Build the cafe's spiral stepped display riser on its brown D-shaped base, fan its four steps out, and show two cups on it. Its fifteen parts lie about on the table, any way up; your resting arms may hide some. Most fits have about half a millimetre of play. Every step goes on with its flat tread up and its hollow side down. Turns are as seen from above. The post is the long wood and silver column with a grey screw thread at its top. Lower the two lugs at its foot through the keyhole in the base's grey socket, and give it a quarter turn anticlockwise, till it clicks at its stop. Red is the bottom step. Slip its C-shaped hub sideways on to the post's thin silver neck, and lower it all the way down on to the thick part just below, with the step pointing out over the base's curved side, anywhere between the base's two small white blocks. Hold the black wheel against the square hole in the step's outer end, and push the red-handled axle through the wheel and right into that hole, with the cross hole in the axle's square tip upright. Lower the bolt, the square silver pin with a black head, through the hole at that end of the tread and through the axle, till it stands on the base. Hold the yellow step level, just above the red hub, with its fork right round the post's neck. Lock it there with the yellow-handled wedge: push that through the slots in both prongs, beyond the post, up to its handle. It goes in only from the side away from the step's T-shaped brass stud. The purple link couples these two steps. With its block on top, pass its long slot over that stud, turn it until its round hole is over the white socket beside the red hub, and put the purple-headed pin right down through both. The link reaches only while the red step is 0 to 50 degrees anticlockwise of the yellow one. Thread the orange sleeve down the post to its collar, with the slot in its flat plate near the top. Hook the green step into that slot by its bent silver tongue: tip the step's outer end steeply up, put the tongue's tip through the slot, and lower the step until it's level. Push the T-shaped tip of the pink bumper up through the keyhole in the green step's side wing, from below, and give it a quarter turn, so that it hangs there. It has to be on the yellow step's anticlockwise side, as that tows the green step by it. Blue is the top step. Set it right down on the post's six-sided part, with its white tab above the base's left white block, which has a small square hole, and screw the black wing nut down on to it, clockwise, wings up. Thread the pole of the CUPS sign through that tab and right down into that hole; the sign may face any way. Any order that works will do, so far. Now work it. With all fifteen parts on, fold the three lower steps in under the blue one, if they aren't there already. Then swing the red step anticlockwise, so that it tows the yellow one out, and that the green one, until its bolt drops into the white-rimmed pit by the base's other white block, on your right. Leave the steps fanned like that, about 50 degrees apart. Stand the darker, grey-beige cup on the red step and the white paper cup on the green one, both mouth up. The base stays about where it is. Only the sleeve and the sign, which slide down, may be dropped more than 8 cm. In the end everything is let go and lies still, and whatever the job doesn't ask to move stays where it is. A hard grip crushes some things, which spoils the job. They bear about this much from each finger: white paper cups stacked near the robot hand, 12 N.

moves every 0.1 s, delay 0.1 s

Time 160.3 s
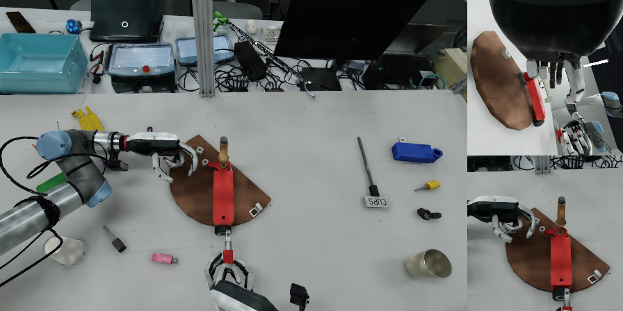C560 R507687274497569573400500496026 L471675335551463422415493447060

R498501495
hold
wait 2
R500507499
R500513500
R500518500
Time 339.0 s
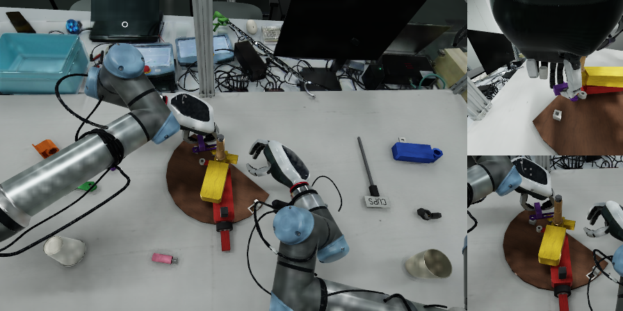C560 R525682352411539522522496597034 L483687371511586450404497474017

L500503500
L499503500
L499503500
L500502500
L499502500
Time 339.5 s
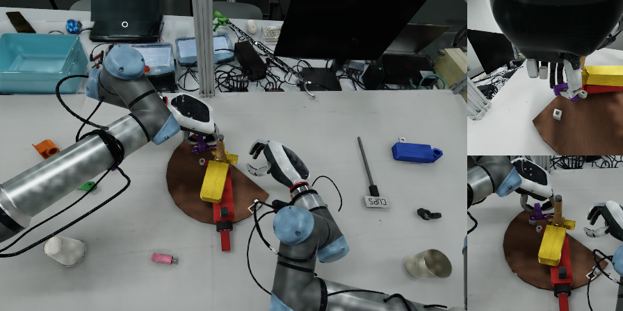C560 R525682352411539522522496597034 L483688371511586450404497474017

hold
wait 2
L500500499500497500490
L499500498500495500490
L499500497500492500490
L498501497500492500490
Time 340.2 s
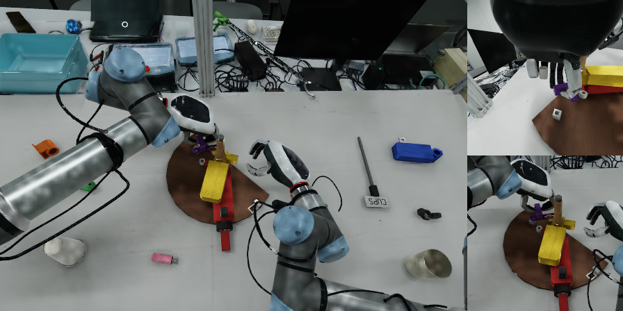C560 R525682352411539522522496597035 L483688371513586450405497470017

L499501497500491500490
L499501497499494500490
L499501497499494500490
L499501497499493500490
L499501496500491500490
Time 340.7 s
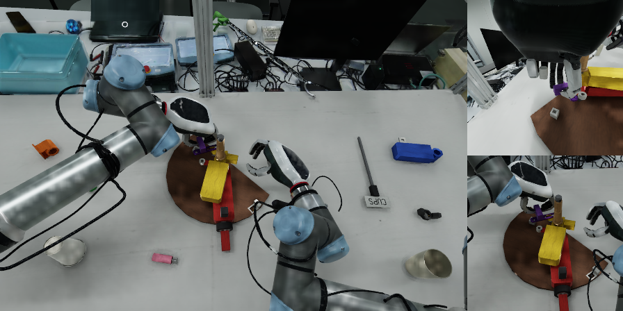C560 R525682352411539522522496597035 L483689370518586452408497460017

L499501496500491500490
L499500496500492500490
L499500498500494500490
L499500498500494500490
L500501497500493500490
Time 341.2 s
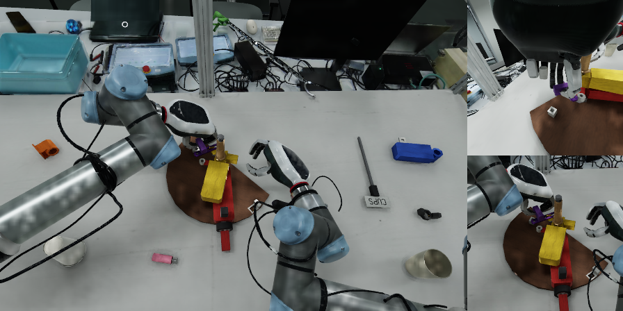C560 R525682352411539522522496597035 L483688368524586454414497449017

L500501496500492500490
L500501496500492500490
L500501496499492500490
L499500497499494500490
L500500497499494500490
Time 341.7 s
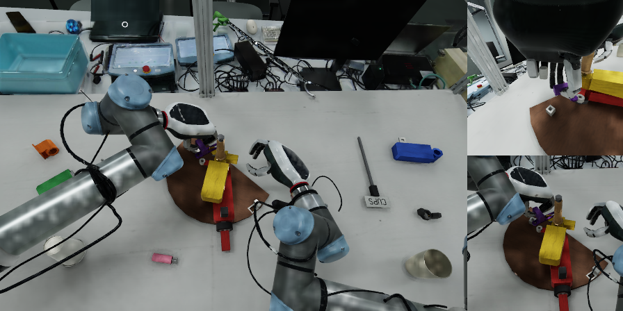C560 R525682352411539522522496597035 L483689367529586458421497439017

L500500497500493500490
L501501497500491500490
L500501496500491500490
L500500496500492500490
L500500497500494500490
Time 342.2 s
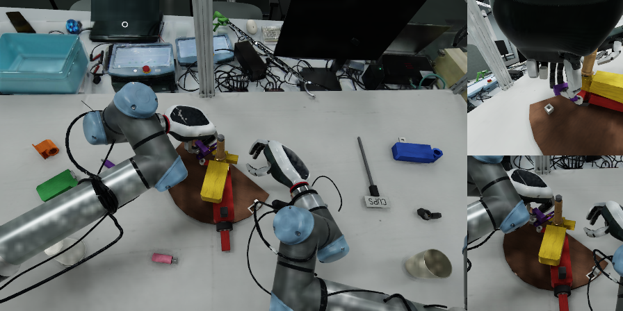C560 R525682352411539522522496597035 L483689366534586461428497430017

L501500498500494500490
L501501497500494500490
L501499497500492500490
L501500497500492500490
L501500496499491500490
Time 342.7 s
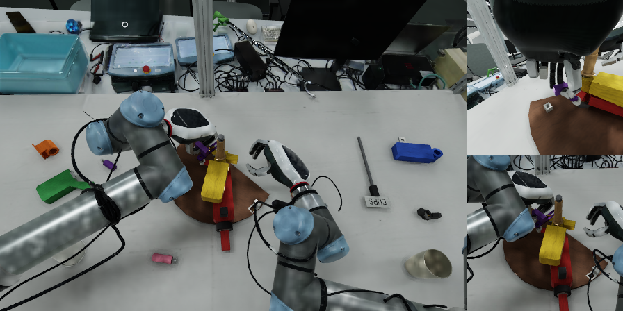C560 R525682352411539522522496597035 L484689365538586465436497423017

L502499497500494500490
L502499497501495499490
L502500498502495498490
L501501497502493498490
L501501496502493498490
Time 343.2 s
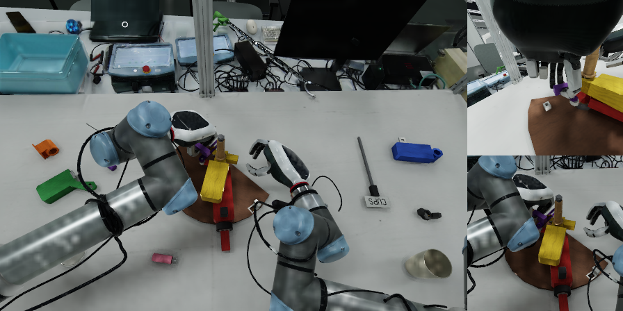C560 R525682352411539522522496597035 L484689364542586471444499417017

L500501497502495499490
L499501498
hold
hold
hold
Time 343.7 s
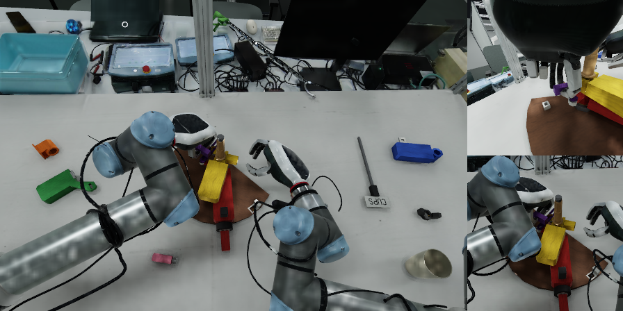C560 R525682352411539522522496597035 L484689364545586475449502414017

hold
hold
L498500500
L497500499
L497500500
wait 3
L500499501500500500514
L500499501500500500510
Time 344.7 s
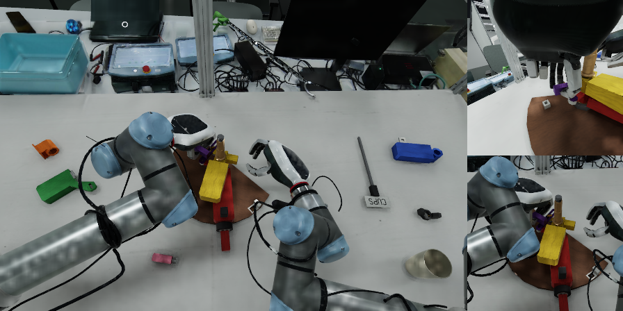C560 R525682352411539522522496597035 L484689363545586475449501414017

L500499501500500500508
hold
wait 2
L499499501500500500512
L499498501500500500512
L499486501500500500508
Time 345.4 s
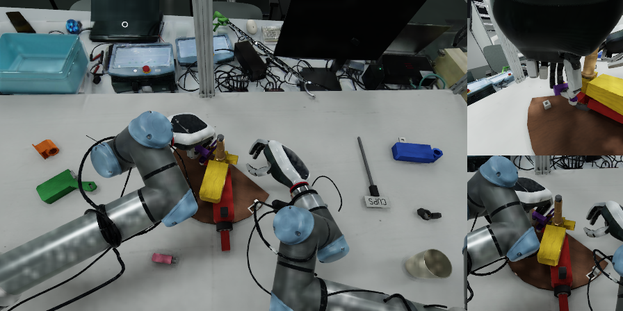C560 R525682352411539522522496597035 L484689364545586475449501414022

L500475500
L501466500
L501467499
L501467499
L501466500
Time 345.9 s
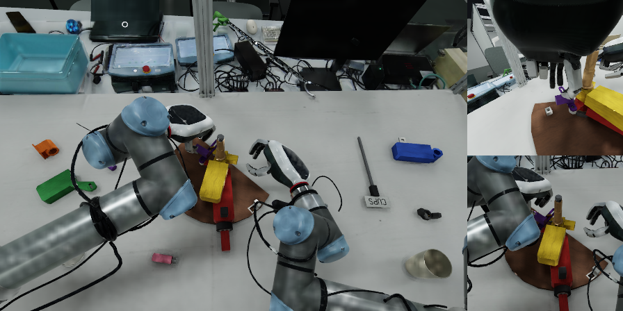C560 R525682352411539522522496597035 L483678364545586475449501414024

L501478500
L501490500
hold
hold
L487482497504500505512
L473465495509500510511
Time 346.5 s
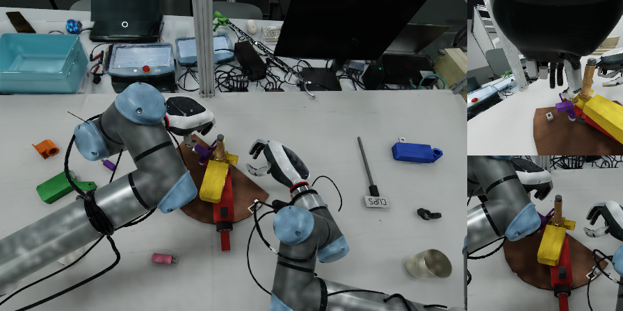C560 R525682352411539522522496597035 L483671364544586475449501414026

L461451494512500514510
L459452496512499515507
L473470498507499510506
L488487500503499504500
hold
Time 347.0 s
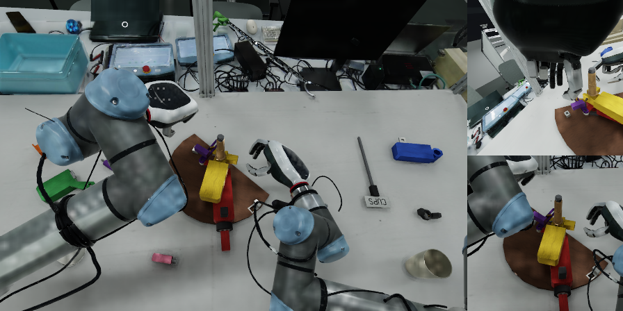C560 R525682352411539522522496597035 L470653362528595488449505414034

hold
hold
hold
L493508501502500503500
L478528504506500508500
L456555506511500516500
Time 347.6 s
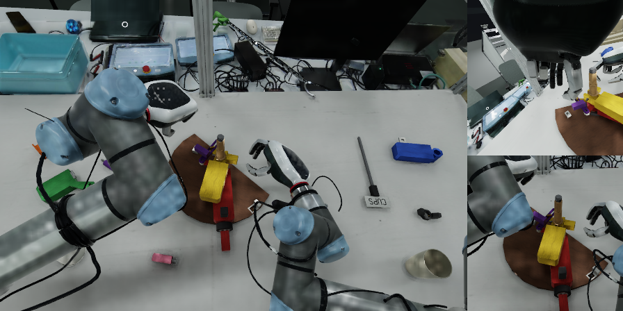C560 R525682352411539522522496597035 L468655362527596490449505414034

L434577503514500524500
L415585496517499530500
L403583487518499534500
L400572479517500535500
L407556474514500533500
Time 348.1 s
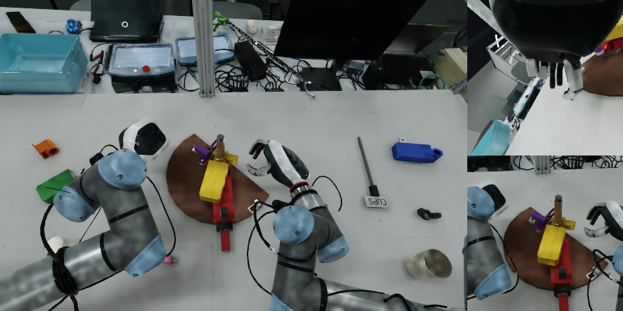C560 R525682352411539522522496597035 L435687362487598514447505415034

L423539474511500527500
L449523480507500518500
L477510490503500508500
L495503496
L501502499
